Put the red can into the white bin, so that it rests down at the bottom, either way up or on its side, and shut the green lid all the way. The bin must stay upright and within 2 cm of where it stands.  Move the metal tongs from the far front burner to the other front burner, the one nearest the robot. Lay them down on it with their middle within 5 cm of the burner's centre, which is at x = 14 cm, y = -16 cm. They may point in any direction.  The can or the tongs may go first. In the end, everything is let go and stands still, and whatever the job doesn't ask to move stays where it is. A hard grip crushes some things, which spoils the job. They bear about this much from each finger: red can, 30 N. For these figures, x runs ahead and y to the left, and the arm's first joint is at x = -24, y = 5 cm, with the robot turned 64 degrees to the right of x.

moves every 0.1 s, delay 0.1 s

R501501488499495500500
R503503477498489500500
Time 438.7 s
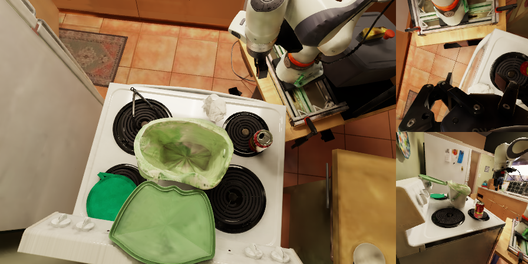C572 R549686370517597517519513403088e640606418

R504504463497483501500
R505505453496479501500
R503503460497483500500
R503502458496482499500
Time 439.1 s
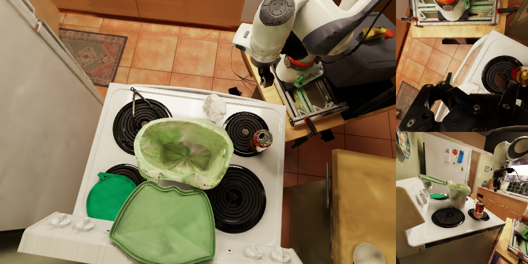C572 R551688361513598517534512407088e639606418

R502502456496480499500
R500501463496483499500
R501501459496482499500
R502502455496480499500
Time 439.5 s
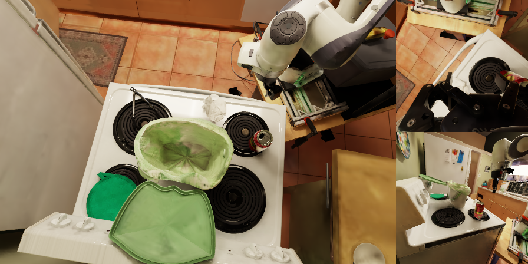C572 R552689350510598517550510414088e635604418

R501500462496484499500
R503501458496482499500
R503501455496480499500
R502501462496484499500
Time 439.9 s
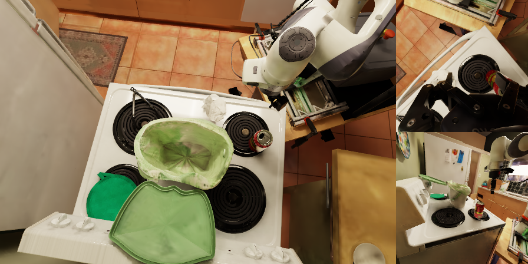C572 R553690340507599515564508424088e630603416

R503501458496482499500
R502502455496480499500
R502501462496484499500
R502501462497484499500
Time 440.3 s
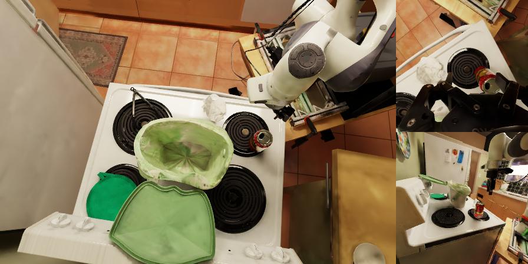C572 R555692329504599513577505436088e626602413

R501501464497485499500
R500500465497485500500
R500500469497487500500
R499499474498489500500
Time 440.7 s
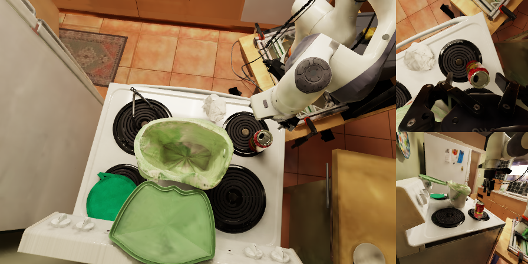C572 R556693320503599511585503447088e621601410

R498499479498491500500
R498498482499492500500
R497498483499493501500
R498498484499493501500
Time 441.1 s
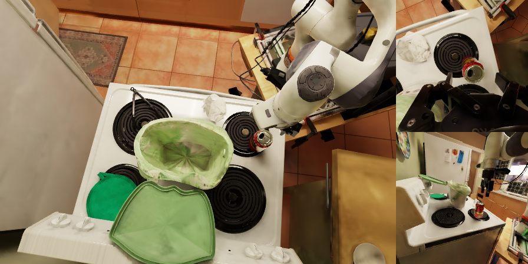C572 R557694315503600509589502454088e619601408

R497498485499493501500
R497498485499493501500
R496498488499495501500
R496497491500496502500
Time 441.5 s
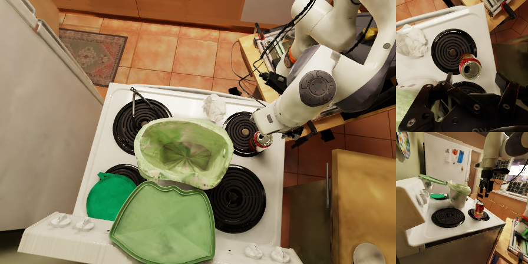C572 R557694312503600508591501459088e617601407

R496497494500497502500
R496497495
R496497495
R496497496
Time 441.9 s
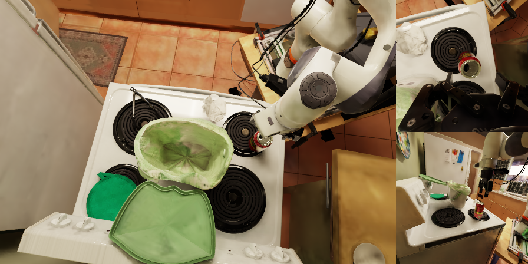C572 R557694311502600508592501460088e617601406

R497497496
R498498497
R499499498
hold
